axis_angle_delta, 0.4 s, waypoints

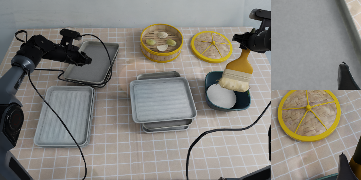R 465 -422 242, 62 -21 -76, -33 -94 0, 29. L 484 189 146, 43 -45 -78, -51 -84 21, 24. Camera -3 -2 727, 50 -1 -86, -2 -100 0

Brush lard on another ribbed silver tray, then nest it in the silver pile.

right position: 0.0 0.1 -0.1; rotation: 0.55 0.78 0.30 0.9; gripper: 0.0
left position: -9.2 -9.8 0.0; rotation: 0.49 -0.56 -0.67 27.6; gripper: 2.5
